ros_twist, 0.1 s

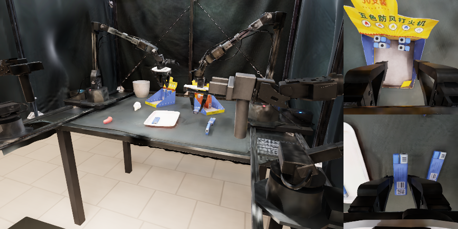R -55 -169 65, -2 9 -100, 9 -99 -10, 25. L 193 105 120, 28 -17 -94, -47 -88 2, 45. Camera -979 -378 350, 89 33 -32, 35 -94 0

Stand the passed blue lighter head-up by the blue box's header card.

right_twist: {linear: {x: 0.010, y: 0.070, z: 0.048}, angular: {x: 0.38, y: -0.03, z: 0.32}}
right_gripper: {position: 0.000}
left_twist: {linear: {x: -0.067, y: -0.029, z: 0.061}, angular: {x: -0.18, y: -0.07, z: -0.36}}
left_gripper: {position: 0.047}
